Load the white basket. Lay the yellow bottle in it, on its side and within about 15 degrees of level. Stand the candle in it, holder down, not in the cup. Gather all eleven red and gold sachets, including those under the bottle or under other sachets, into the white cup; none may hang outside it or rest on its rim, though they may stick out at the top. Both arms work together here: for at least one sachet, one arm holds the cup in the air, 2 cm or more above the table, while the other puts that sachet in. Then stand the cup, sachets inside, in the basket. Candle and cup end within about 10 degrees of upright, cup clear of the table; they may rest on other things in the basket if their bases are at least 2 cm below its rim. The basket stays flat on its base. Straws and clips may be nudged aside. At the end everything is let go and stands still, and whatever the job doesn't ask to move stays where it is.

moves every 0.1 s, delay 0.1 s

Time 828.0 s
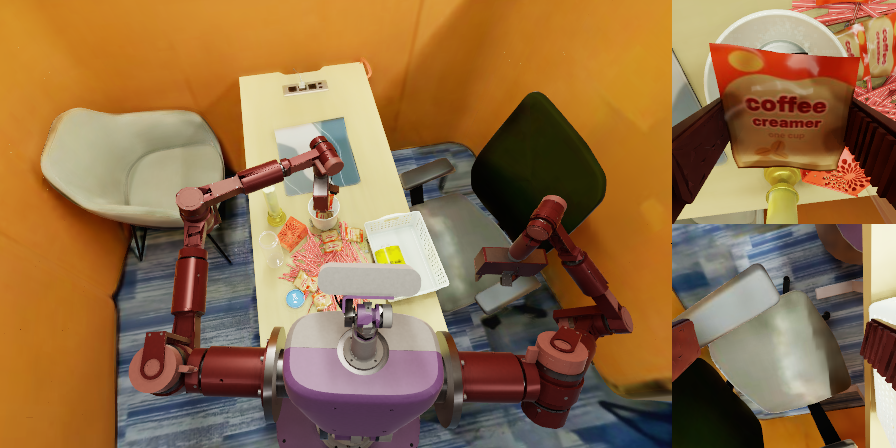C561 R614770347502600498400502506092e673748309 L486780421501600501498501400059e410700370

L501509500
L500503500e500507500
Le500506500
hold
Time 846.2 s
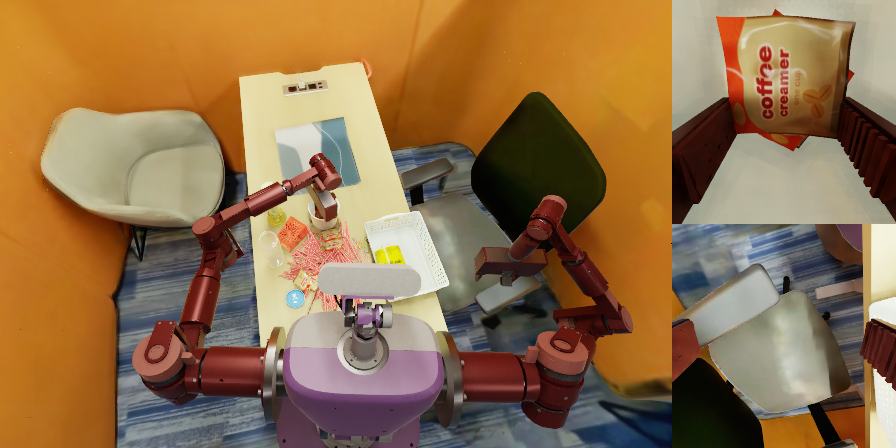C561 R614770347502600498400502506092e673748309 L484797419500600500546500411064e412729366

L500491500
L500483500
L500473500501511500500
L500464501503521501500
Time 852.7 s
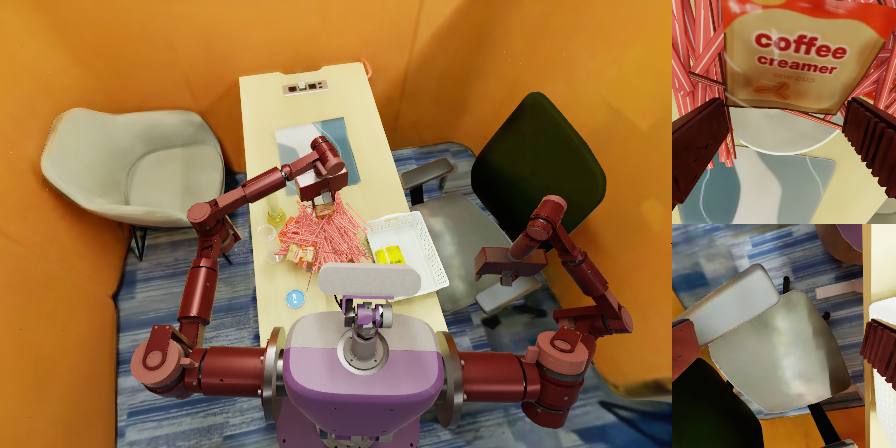C561 R614770347502600498400502506092e673748309 L486778421500600501408500461065e412716369

hold
hold
hold
L502497496
L504493493
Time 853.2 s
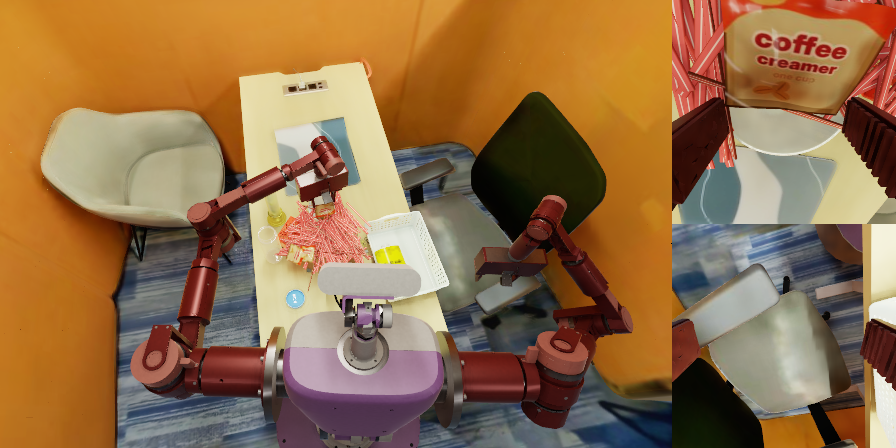C561 R614770347502600498400502506092e673748309 L486778420500600501408500462065e413716369

L506493490500501501490
L507494487500501502490
L509496482501502503490
L510498478502503504490
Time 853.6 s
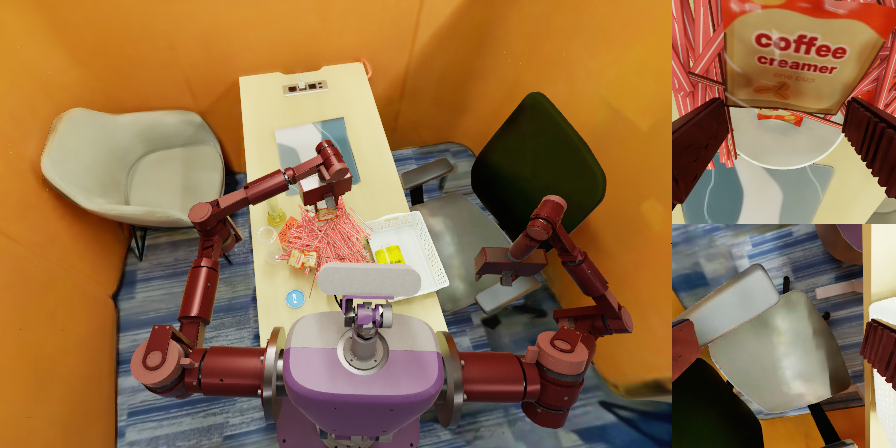C561 R614770347502600498400502506092e673748309 L489777413497600501407498463065e414716369

L510502477502503505490
L508505477502503505490
L506508477502504506490
L505512478502505507490
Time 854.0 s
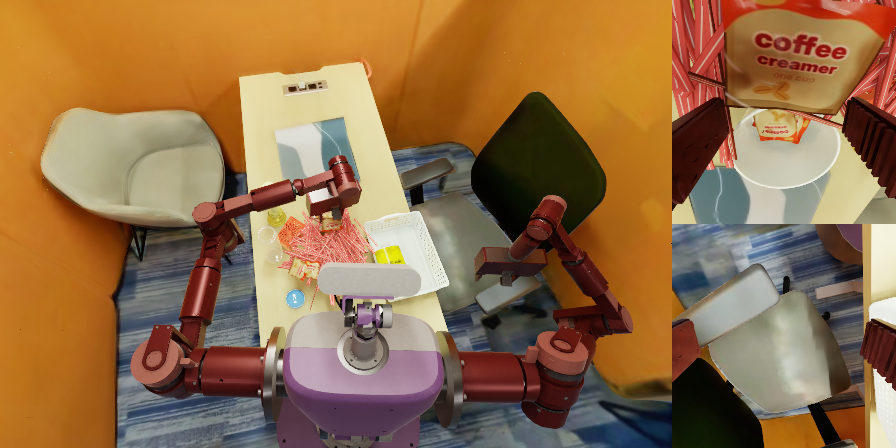C561 R614770347502600498400502506092e673748309 L492777404490599506406492468065e416716369

L503516486502504505490
L501520493501502504490
L500519497
L500518498501501501490
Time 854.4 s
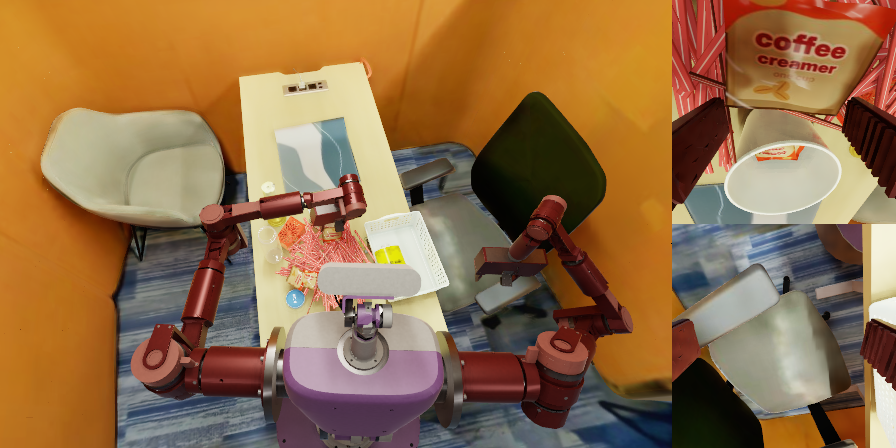C561 R614770347502600498400502506092e673748309 L493785399483598508405486472051e419719368

L500517499501501501492
L500516499
L500514500
L500500500
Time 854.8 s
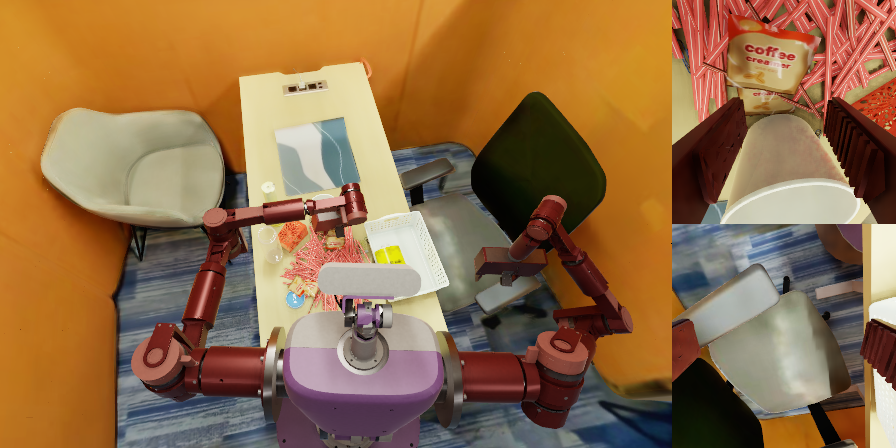C561 R614770347502600498400502506092e673748309 L493791399483598509405486473044e420722368

L500500500
L500504500
hold
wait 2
L502504497497507497539
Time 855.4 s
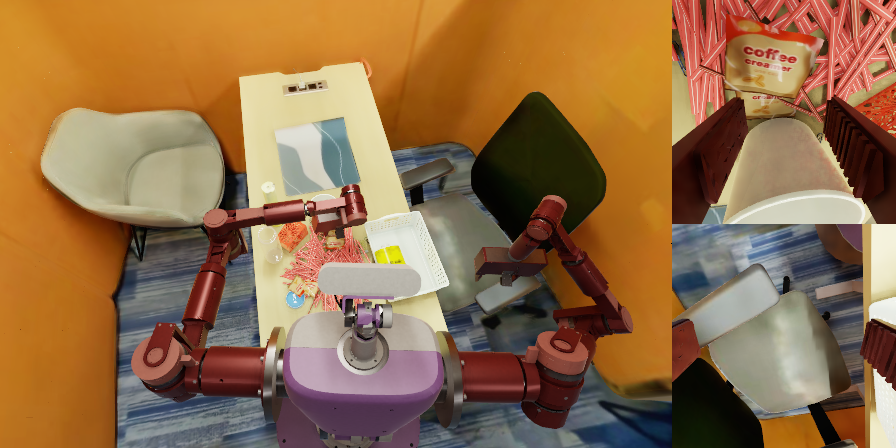C561 R614770347502600498400502506092e673748309 L493792399483598509405486473043e418723367

L503508495495513494539
L503513492493518491516
L505516491492522489500
L503517493495512493500
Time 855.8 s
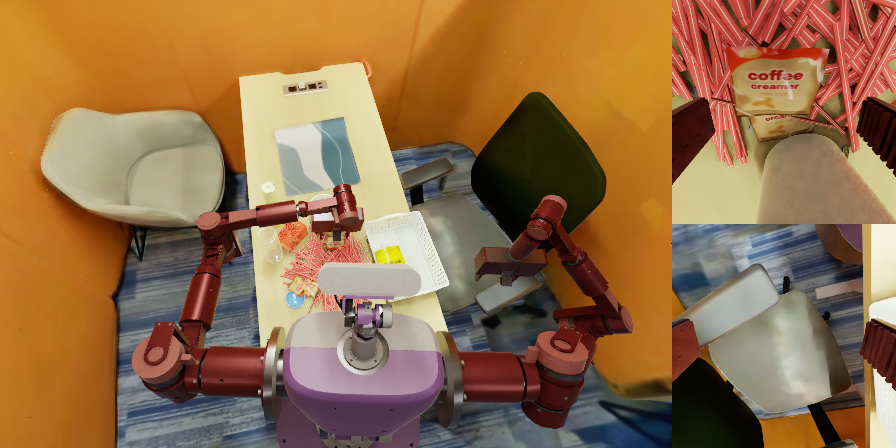C561 R614770347502600498400502506092e673748309 L495797396496600502400496502082e414726366

L501517495
L501509498
hold
hold
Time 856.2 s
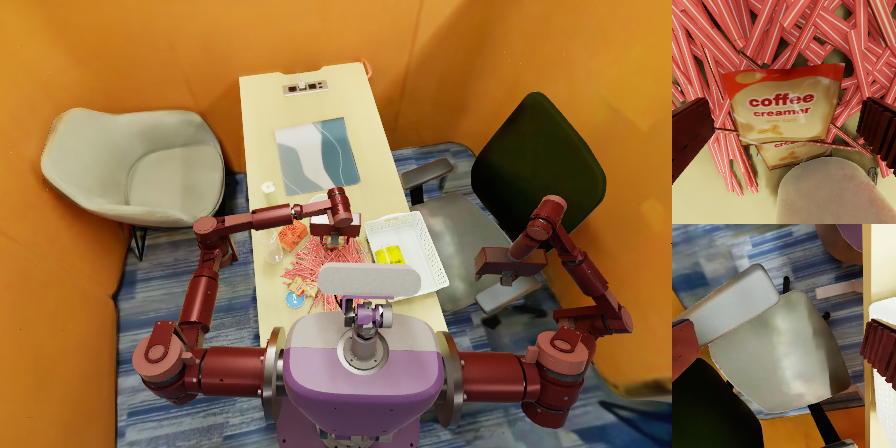C561 R614770347502600498400502506092e673748309 L495801395498600500400498503082e411729365

hold
L500501500500500500491
L500502501500500500491
hold
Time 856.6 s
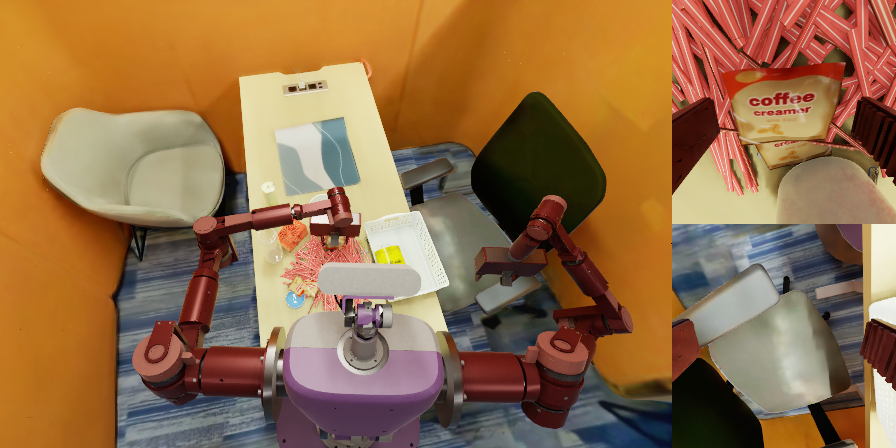C561 R614770347502600498400502506092e673748309 L495801395498600500400498503074e411729365

L500501501500501500500
L500502501
hold
L501502500
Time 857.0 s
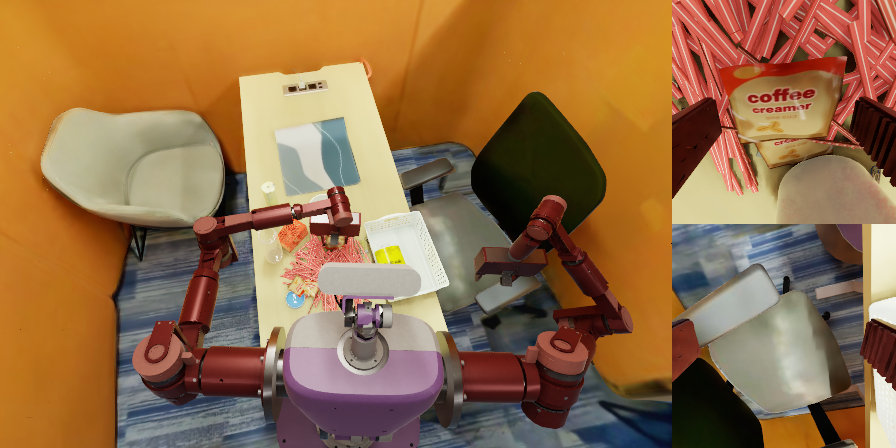C561 R614770347502600498400502506092e673748309 L495802395498600500400498504074e411729365

L501502500
L500502500
L500503500
L500503500
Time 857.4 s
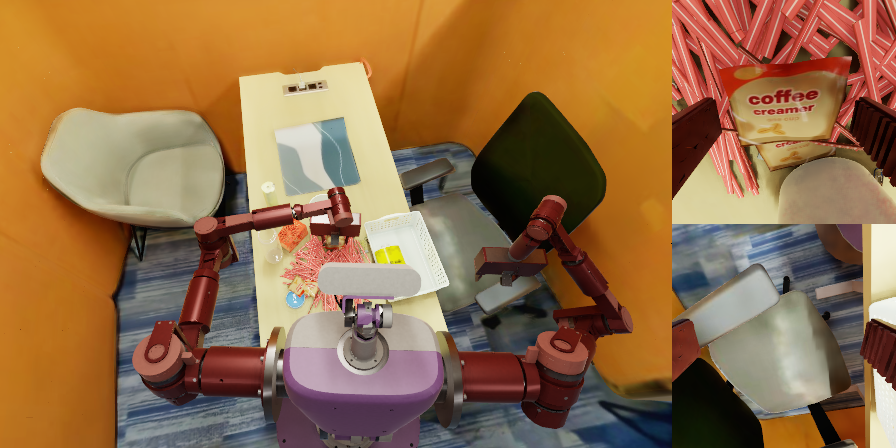C561 R614770347502600498400502506092e673748309 L496803395498600500400498504074e411730365

L500502500
L500502500
L500503500
L500503500
